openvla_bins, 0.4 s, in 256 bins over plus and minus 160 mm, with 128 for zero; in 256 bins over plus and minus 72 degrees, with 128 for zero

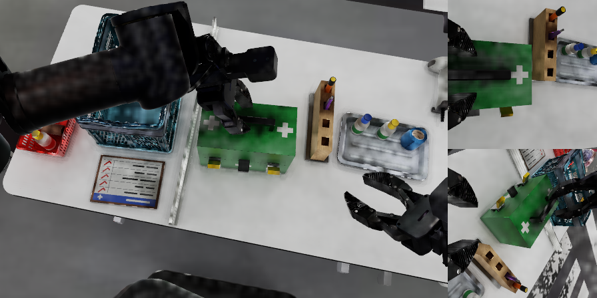R 262 79 704, -52 -35 78, 75 -63 22, 44. L 44 -70 783, 42 34 84, -10 94 -33, 49. Camera 913, 0 -33 -94

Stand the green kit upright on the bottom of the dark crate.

128 128 128 128 128 128 114 128 131 136 128 128 128 129
